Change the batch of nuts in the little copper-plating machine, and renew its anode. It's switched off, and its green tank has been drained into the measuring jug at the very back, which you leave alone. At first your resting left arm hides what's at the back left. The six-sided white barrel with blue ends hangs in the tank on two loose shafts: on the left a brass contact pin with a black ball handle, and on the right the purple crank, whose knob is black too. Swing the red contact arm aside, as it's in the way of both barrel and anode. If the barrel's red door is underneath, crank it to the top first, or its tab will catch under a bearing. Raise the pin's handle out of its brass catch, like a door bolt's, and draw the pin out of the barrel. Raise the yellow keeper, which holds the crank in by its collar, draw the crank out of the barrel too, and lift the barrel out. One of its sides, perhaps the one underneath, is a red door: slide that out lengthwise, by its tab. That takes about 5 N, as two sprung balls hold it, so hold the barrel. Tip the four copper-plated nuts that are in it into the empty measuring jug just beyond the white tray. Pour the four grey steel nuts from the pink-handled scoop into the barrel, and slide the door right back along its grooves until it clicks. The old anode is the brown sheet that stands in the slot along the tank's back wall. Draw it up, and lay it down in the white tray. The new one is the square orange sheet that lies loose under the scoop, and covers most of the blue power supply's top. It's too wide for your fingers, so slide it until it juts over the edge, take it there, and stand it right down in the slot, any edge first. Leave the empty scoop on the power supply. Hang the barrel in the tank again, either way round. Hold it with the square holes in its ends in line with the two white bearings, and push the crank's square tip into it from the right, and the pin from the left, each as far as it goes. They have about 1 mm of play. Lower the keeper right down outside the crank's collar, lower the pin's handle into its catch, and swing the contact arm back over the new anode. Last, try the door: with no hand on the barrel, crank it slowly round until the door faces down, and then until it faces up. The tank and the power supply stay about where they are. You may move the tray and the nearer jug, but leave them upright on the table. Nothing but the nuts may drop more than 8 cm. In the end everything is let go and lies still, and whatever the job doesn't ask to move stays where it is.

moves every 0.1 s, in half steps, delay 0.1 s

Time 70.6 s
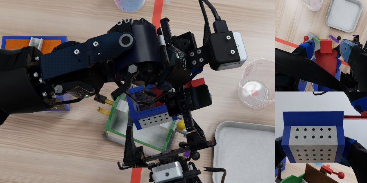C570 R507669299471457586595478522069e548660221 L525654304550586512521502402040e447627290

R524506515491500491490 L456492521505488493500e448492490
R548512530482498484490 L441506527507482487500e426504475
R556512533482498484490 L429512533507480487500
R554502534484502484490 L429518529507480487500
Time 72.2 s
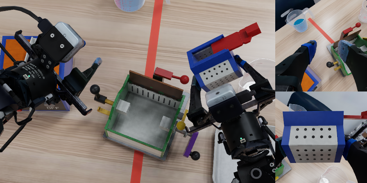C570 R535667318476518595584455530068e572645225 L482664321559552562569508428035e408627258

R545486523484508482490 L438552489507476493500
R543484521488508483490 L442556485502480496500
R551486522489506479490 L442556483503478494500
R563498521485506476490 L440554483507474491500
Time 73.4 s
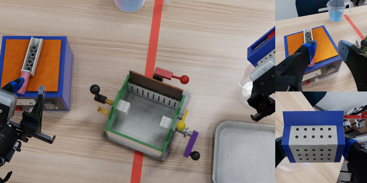C570 R563675324489544589561432541068e579637230 L454686317531526592594504467035e408633247

R540522501503498492490 L476524489502488496500
R534522502505496491490 L475522491503488494500e510522481
R532520502503498492490 L477524491502490496500e512522480
R528520501503500494490 L483522490502492496500
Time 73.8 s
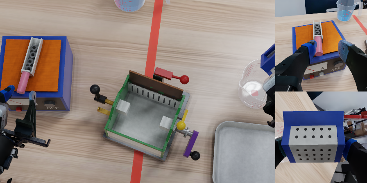C570 R569680323488543590555428542068e579637230 L449689316524522595597502475035e410637244

R522512501503500496490 L487518490502494496500
R522510501503500496490 L489514493500494498500
R521508504503500496490 L489512495500494498500
R521508504503502496490 L489510495502494498500
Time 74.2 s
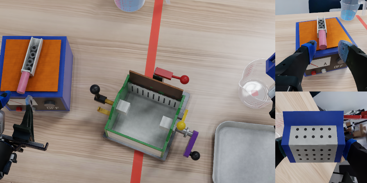C570 R572683322487542590553426542068e579638231 L448691315522520596597501478035e411639243

R519506504503502496490 L489512495500494498500
R517506504503500496490 L489512495500494496500
R513502505 L491506495
R510500503 L496506497
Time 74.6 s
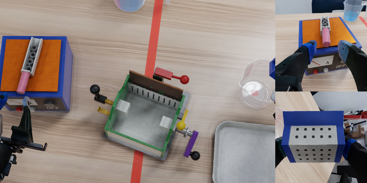C570 R574685322487541590551424542068e578639232 L446692315519518596598500481035e412640242

R508496503 L498504498
R508496503 L498502498
R508498503 L496502498
R508498503 L496502498
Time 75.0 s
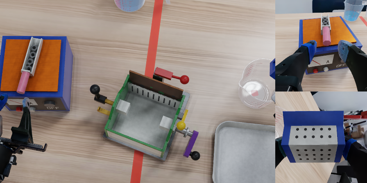C570 R574685322487541590551424541068e578639232 L446693314519518596598500481035e412641242

R506496503
hold
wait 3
R502502502500492486490 L504504520
R504502502500484470490 L511510539500502502500
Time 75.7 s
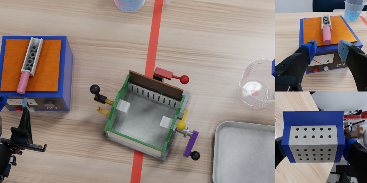C570 R575685323487541591546422541068e578639232 L445694315518520596598499481035e413641243

R502502504502482466490 L514508553
R502500504504482467490 L517504554
R500502504504480467490 L514500535502502500466
R500502504502480468490 L510496515502502500466
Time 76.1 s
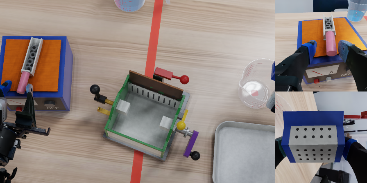C570 R574686323485542589520413544068e579638234 L447695324518519596598500481020e415644246

R497502506502482468490 L504498503500502500481
R495502507504482469490 L504500502500500500488
R495504507504482469490 L504500502500500500488
R497504506504482467490 L504500500500502500488
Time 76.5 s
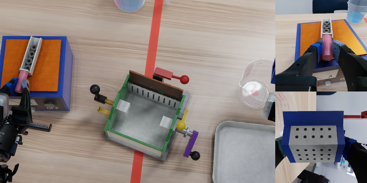C570 R574687324483544588492410543068e579637236 L447695324518519596598500481014e416645246

R495500505504482467490 L502500500
R497500504504482467490 L502500500
R497500504506480467490
R495498505506480467490
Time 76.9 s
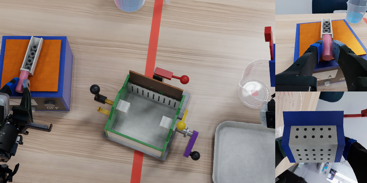C570 R572688325479545587464414536068e579636238 L447695324519519596598500481014e416645246

R495500505506482467490
R493498505508482467490
R490496503508482469490
R490494501506480469490
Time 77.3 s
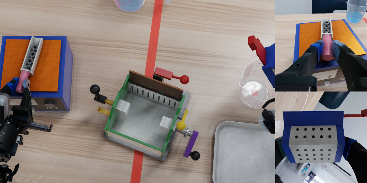C570 R571689325478548585440425527068e579635239 L448695324519519596598500481014e416645246

R490494501506480469490
R490492503508480469490
R490494501508480469490
R488494501508480469490
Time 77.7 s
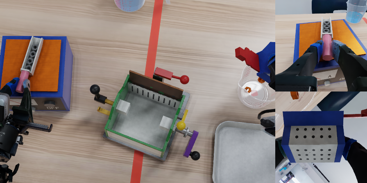C570 R570689325476550583421440513068e580634240 L448695324519519596598500481014e416645246

R494494503506490483490
R500496502
R502496502
hold
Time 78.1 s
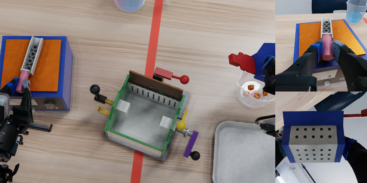C570 R569688325475550583416446507068e580634240 L448695324519519596598500481014e416645246

R504498500
R504498500
hold
hold
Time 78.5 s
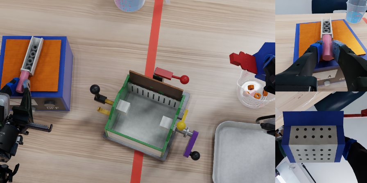C570 R569688325476549584416446507068e580633240 L448695324519519596598500481014e415644246

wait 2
R506498499497508512490 L498478500
R512492499493518527490 L498456500
R514490498491520529490 L515442494500510502490
R512486499493518527490 L531442490498522504490
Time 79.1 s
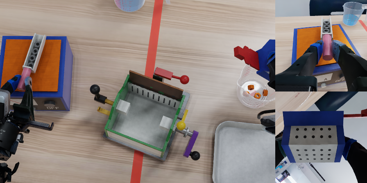C570 R570687325477548585426435518068e580633239 L450688324523520595597499477014e412640246

R506490499496512519490 L525458491498520504490
R508490499496512521490 L527460491500520504490
R508490499495516527490 L541452489498528502490
R508490499496512519490 L534456494500522502490
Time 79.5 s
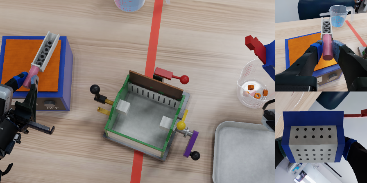C570 R572684325479547586441424527068e581633238 L458680320539523589592499460014e408633247

R506490497496510519490 L528454495502520504490
R508490499495516525490 L539452489498526502490
R506492499496512519490 L532456494500522502490
R504490498498510520490 L530454496502520504490
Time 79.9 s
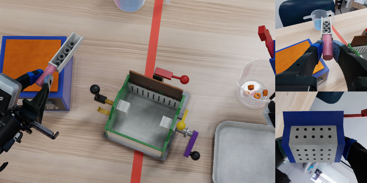C570 R573683325481547586455418535068e581632237 L465672318552524582584499446014e405627248

R506488497497514527490 L539448493500526504490
R506492497496512519490 L532454496502520502490
R506492497498512518490 L530452498504520502490
R506488497497516527490 L543448491500528500490
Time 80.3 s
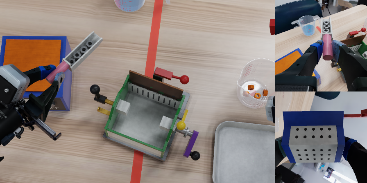C570 R573681325482545587473412540068e582632236 L472666315565528571574499433014e404622249

R508490499498512520490 L532452498502520500490
R498490498498508520490 L530452498502518502490
R488490497497508527490 L541448491500526502490
R488490497498504520490 L534450496504520500490
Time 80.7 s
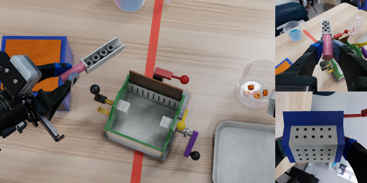C570 R573679324482544588492410544068e582632234 L481657312577530556559499420014e404620250

R473490497501498524490 L532450500504518500490
R457488495502496532490 L543448491498526500490
R459490497501496524490 L536448498502520496490
R455492495501494526490 L519468504505508495490
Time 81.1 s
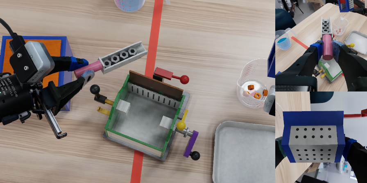C570 R568677324475541588507411544068e582632233 L487649310584531544547499412014e404620252

R447488494500494536490 L506488503
R439488493501494540490 L502494502
R439488493501494540490 L502494502
R439490493501494540490 L502494502
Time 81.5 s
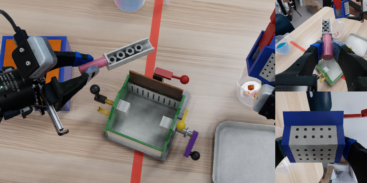C570 R558675322463533587529416545068e581634233 L487648310585530544546500411014e405621253

R439488493501494540490 L502494502
R439488493501494542490 L502496502
R439488493501494542490
R439490495501496540490
